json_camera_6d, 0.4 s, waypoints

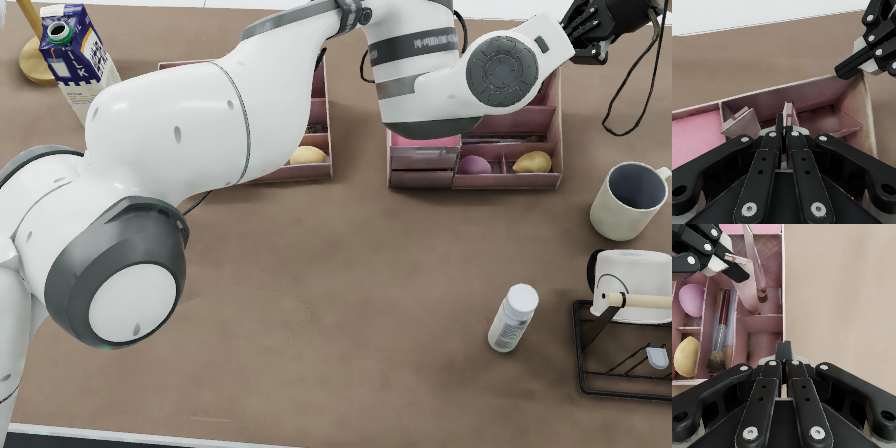R 323 -254 996, -61 38 69, 3 -87 50, 3. L 236 -217 971, 22 -20 96, 96 22 -17, 3. Camera 863, -4 -50 -86
{"right": {"position": [0.323, -0.254, 0.996], "rotation": [-0.791, -0.328, -0.517, 0.031, -0.865, 0.501], "gripper": 0.003}, "left": {"position": [0.236, -0.217, 0.971], "rotation": [0.171, -0.956, -0.238, 0.961, 0.215, -0.172], "gripper": 0.003}}

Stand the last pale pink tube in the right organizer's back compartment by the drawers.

{"right": {"position": [0.323, -0.254, 0.996], "rotation": [-0.791, -0.327, -0.517, 0.031, -0.865, 0.500], "gripper": 0.000}, "left": {"position": [0.244, -0.221, 0.975], "rotation": [0.177, -0.946, -0.272, 0.957, 0.230, -0.175], "gripper": 0.025}}
